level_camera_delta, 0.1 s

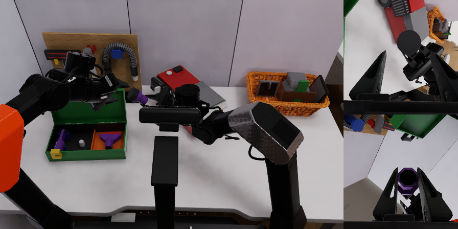R -87 647 705, -83 18 53, -39 49 -78, 26. L -150 595 674, 56 57 60, 65 -75 11, 60. Camera 859, 0 71 70, 100 0 0

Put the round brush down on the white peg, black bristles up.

R500501501500500500488 L513513514499500501500
